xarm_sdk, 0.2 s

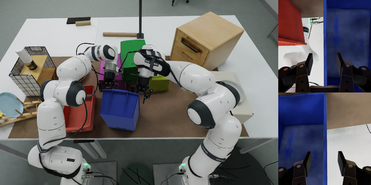R 345 -34 190, -64 18 -75, -26 -97 -2, 50. L 389 178 178, -91 8 -41, -9 -100 2, 49. Camera -192 -17 1078, 56 -1 -83, -2 -100 0
right.set_servo_cartesian([345.0, -33.8, 189.9, -178.8, 41.5, -14.3])
right.set_gripper_position(488)
left.set_servo_cartesian([388.9, 178.2, 178.2, 177.9, 65.5, -7.2])
left.set_gripper_position(473)

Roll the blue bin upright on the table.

right.set_servo_cartesian([340.3, -32.9, 184.3, -178.8, 41.4, -14.2])
right.set_gripper_position(482)
left.set_servo_cartesian([381.5, 179.0, 175.5, 178.0, 65.4, -7.2])
left.set_gripper_position(477)
